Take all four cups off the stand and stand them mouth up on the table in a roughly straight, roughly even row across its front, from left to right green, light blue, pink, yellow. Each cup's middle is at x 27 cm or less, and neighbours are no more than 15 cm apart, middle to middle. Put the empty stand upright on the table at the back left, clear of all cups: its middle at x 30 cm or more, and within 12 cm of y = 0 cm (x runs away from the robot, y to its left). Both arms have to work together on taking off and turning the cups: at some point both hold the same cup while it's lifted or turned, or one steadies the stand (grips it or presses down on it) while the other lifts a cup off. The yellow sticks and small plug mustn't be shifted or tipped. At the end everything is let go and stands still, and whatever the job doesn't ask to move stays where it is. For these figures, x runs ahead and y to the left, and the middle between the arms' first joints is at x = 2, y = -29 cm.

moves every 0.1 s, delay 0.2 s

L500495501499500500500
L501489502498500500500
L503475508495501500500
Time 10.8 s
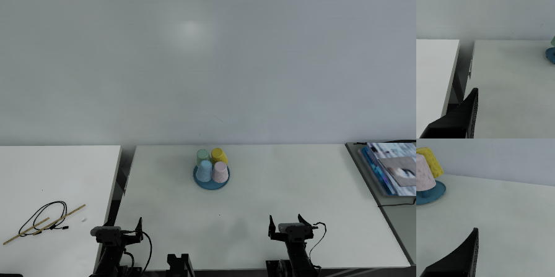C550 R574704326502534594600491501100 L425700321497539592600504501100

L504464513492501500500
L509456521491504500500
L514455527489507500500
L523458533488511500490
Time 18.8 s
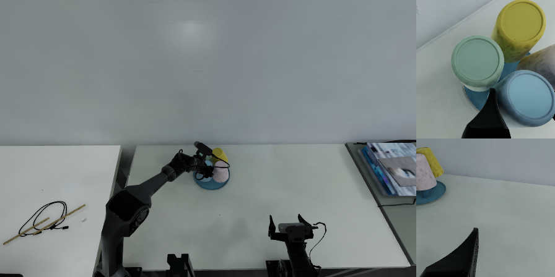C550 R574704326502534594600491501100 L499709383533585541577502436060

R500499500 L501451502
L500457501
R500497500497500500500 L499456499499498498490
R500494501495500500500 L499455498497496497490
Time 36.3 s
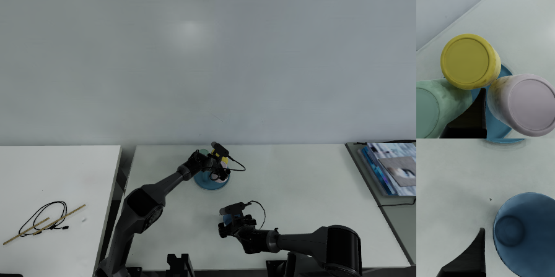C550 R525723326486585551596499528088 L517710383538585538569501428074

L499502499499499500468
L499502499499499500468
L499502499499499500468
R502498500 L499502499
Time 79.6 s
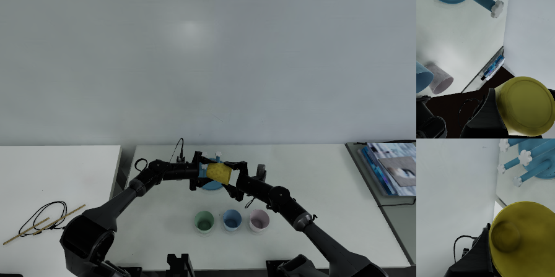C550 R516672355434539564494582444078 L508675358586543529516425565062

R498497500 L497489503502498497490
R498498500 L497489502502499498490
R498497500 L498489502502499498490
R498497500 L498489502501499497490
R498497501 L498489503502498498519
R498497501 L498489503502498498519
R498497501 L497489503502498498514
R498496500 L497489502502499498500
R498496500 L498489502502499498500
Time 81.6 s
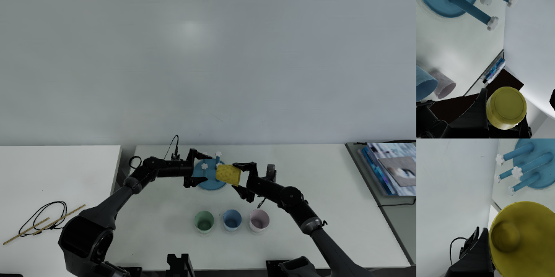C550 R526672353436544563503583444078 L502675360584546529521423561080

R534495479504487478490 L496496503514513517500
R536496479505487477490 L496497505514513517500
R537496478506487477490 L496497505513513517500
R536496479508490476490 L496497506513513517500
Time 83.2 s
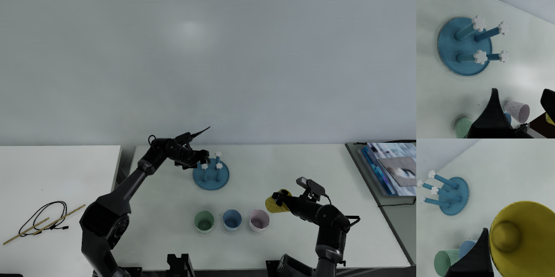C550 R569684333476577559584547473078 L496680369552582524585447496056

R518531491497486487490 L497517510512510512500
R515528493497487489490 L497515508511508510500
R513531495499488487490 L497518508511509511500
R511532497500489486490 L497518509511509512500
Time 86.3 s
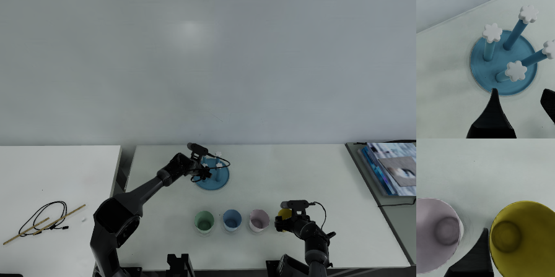C550 R580716327498585553600500504078 L493701375522588542588501452056

L500498501
L499498501
L499498501
L499498500
L499498500
L499498501
L500497501
L500497501
L500497501
L500497501
L499497501
L500498501
R500502500500500499490 L501503503
R500504500501500498490 L502507506
R501509499502500497490 L505519511
R501513498502501496490 L507530516
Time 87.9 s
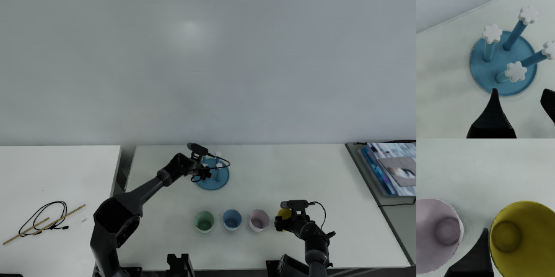C550 R580716328498584554600499504078 L493701375522588542588501452056

R501512498502501496490 L508535518
R501509498501501497490 L508535519
R501506498 L507527517
R501504498 L506521515
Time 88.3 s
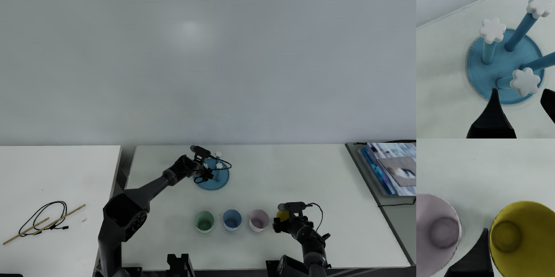C550 R580719328501583556600495505078 L496710379522588541587501451056

R501504498499500500514 L503512511
R500503497499500500510 L501506508
R500503497499500500515 L500501505501500499460
R500503497499501500508 L500500505501500499460
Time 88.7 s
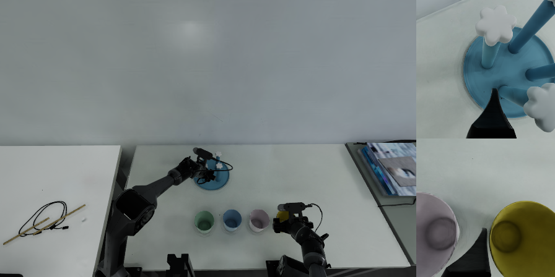C550 R580720328502583556600494505084 L498718382522588541587501451056

R500503497 L499500504500500500473
R500503497 L499500503500500500491
R500503497 L499500503500500500491
R500503497 L499500503500500500491
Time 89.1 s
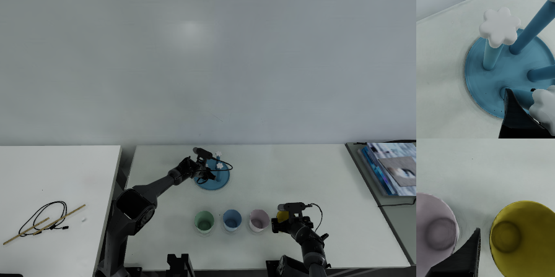C550 R580720328502583556600494504095 L498718382523588542587501451023

R500500497 L499500502
R500498497 L499500503
R500488497 L499500503
R499477498 L499500503
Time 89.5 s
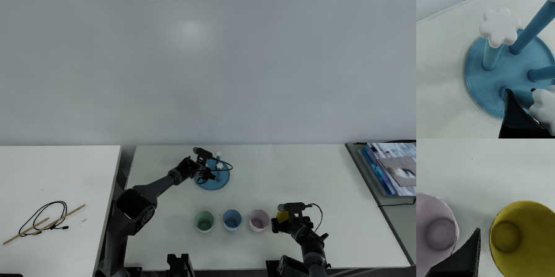C550 R580720328503583556600494504095 L498718382523588542587501451023

R499469495 L499499503
R499465492 L499498503
R499465486 L499489502
R499465481 L499480501
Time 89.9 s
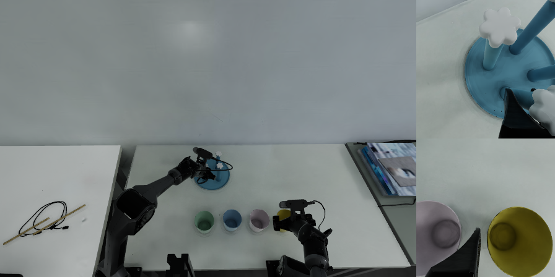C550 R580713328502583556600494505095 L498718383523588542587501451023

R499472481 L497475501
R499477483 L495471501500498499490
R499487488 L486476501501496499490
R498492492 L477482500501494499490
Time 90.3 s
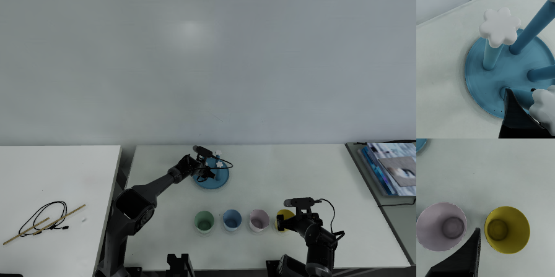C550 R580702325503582557600494504095 L497716383521589541587502451023

R498497495 L466489499501492499490
R499498496 L458494498500490499490
R499498497 L463495499501491499490
R499498497 L464494500502491498490
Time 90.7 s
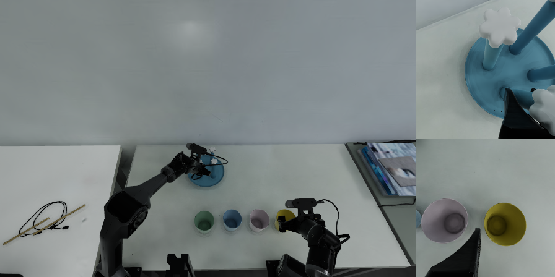C550 R580699322502583555600494504095 L489711382519589542590501456023

R499498498 L462493501503491498490
R499498498 L462493501503491499490
R499498498 L459493501502490499490
R499499497 L458493500502490499490
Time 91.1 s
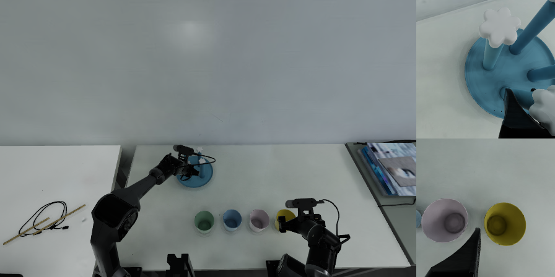C550 R580699322502583555600494504095 L476711381514589543594501466023

R499499497 L460494500502491499490
R499499498 L459494500502490499490
L459494500503490499490
L460494500503491499490
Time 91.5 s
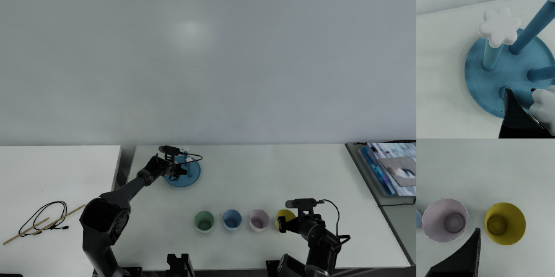C550 R580699322502583556600494504095 L462710380509589545597502477023

L460495500503491499490
L459496500502491499490
L467497500502493499490
L472503500502494498490
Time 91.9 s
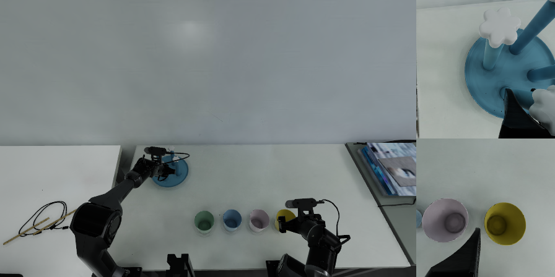C550 R580699322502583556600494505095 L447710379504589546599502488023

L474508500502494498490
L482514500502495499490
L488517501502497499490
L495517502
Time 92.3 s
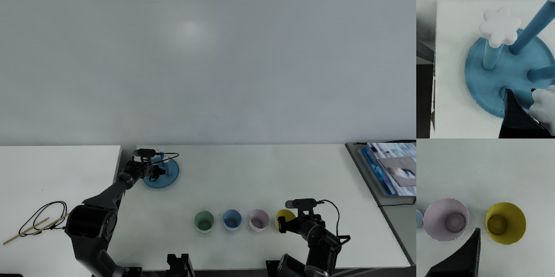C550 R580699322502583556600494504095 L437713378501589546600502496023

L498516502
L499511502
L499507502
L499506499
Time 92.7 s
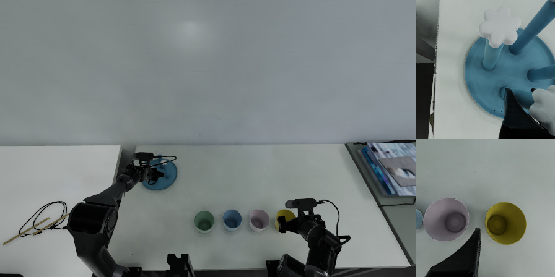C550 R580699322502583556600494504095 L435718379500588547600501497023

L499506499
L499506498499499500514
L499506498499499500509
L499506498499500500505
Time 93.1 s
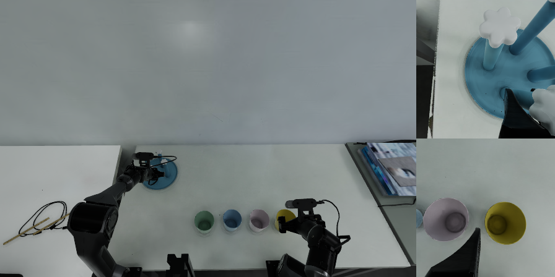C550 R580699322502583555600494504095 L435718379501587549600501497025

L499505497
L500505497
L499505497
L499505498499500500522
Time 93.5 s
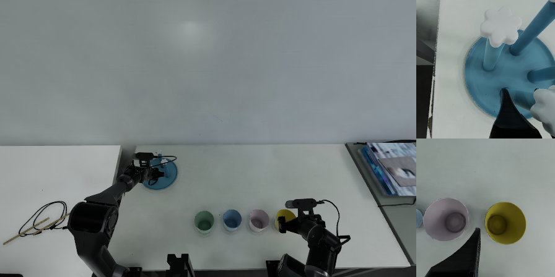C550 R580699322502583555600494504095 L435718379501587549600501497033

L499505498499500500522
L499505497499500500510
L499505497
L499505497
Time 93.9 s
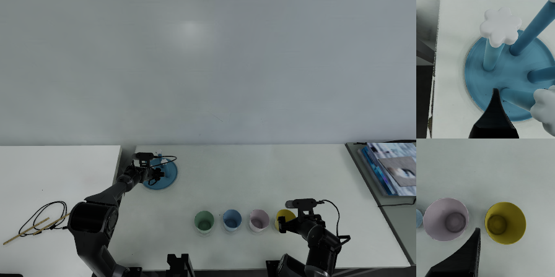C550 R580699322502583555600494504095 L435718379501587549600501497054

L499504498
L499504498
L499504498
L499500495
L499496492
L499484484
L499472478
L499474478
L499475477
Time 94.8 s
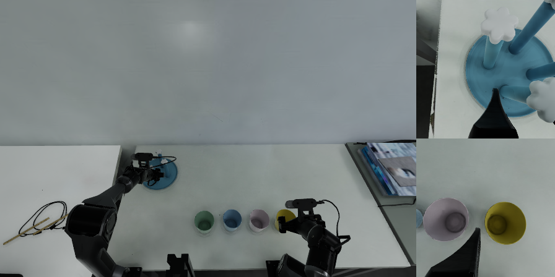C550 R580699322502583555600494504095 L435715377501587550600501497054

L500478477
L500479478
L500482481
L500490486
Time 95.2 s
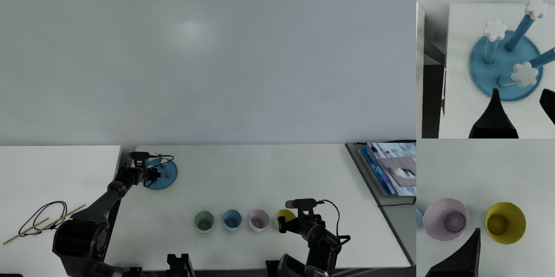C550 R580699322502583555600494504095 L435705372500586550600501498054

L500492488
L500492489
L500492489
L501492490
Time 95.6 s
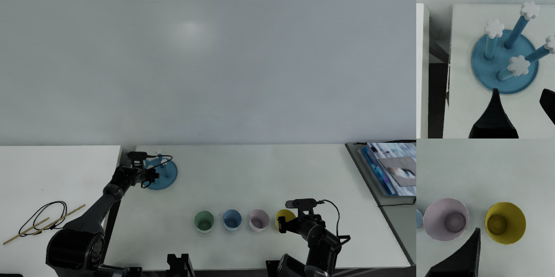C550 R580699322502583555600494504095 L434701368500587550600501498054

L501492491
L501492491
L501493492
L501493494
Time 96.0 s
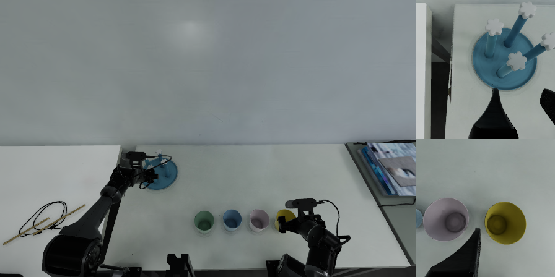C550 R580699322502583555600494504095 L434699366500587549600501498054

L502495495
L502496497
L502497498
L502497498
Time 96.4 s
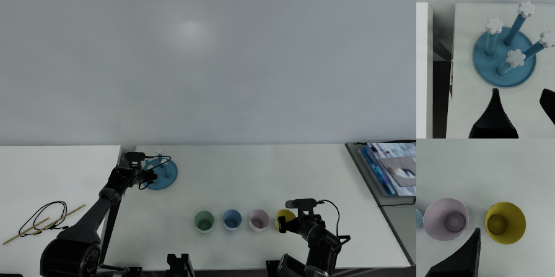C550 R580699322502583555600494504095 L434697365500587549600502498054

L502497498
L502497498
L502497498
L502497498
L502498498
L502499499
hold
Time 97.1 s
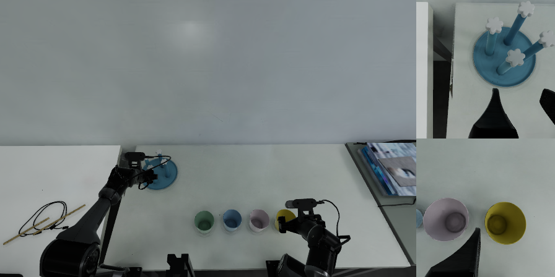C550 R580699322502583555600494504095 L434697364500587549600501498054

hold
hold
hold
hold
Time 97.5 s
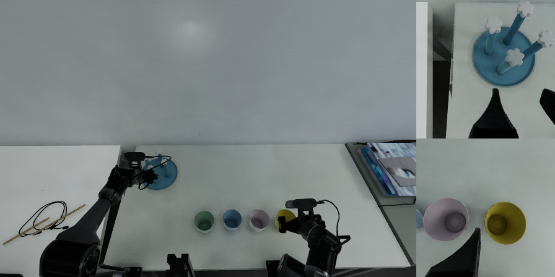C550 R580699322502583555600494504095 L434697364500587549600501498054

hold
hold
hold
hold
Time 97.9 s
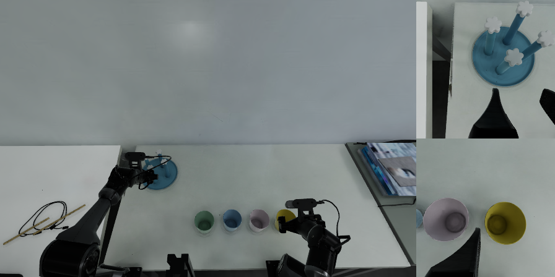C550 R580699322502583555600494504095 L434697364500587548600501498054

hold
hold
hold
hold
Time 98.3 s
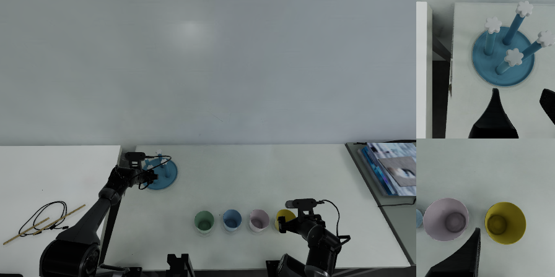C550 R580699322502583555600494504095 L434697364500587548600501498054

done
